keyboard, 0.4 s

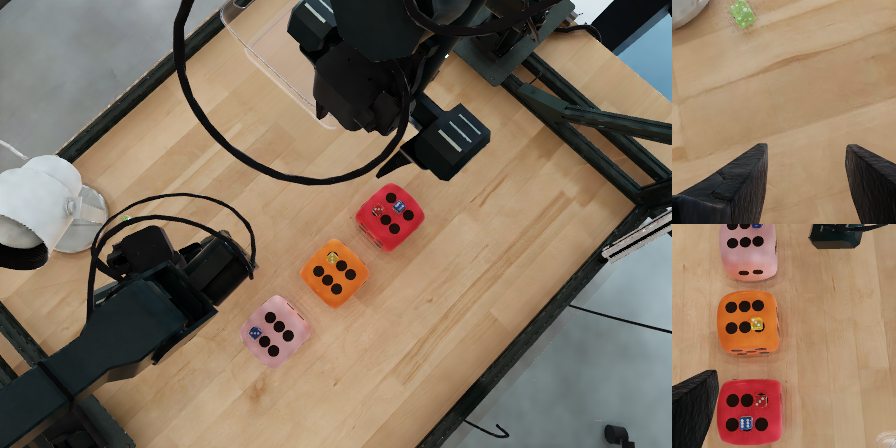R 17 396 143, -36 86 -37, -69 3 72, 79. L -242 629 35, -36 85 38, 87 16 47, 33. Camera 705, 0 99 15, 100 0 0

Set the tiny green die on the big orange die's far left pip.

L> a49 f22 w39 i13 q23 j4
